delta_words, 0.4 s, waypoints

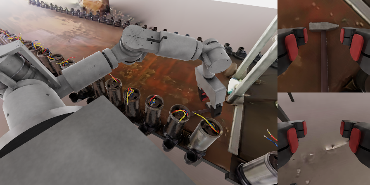R 588 936 -87, 57 66 49, 67 -2 -74, 106. L 422 651 472, 39 91 9, 17 2 -98, 106. Base. Head 46 48. Camera 712, 0 74 67, 100 0 0

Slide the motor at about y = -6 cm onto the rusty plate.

R right 0 tipaway 0 L left 80 up 56 away 97 tipaway 7 cw 2 tipleft 6 B500500500 E500500
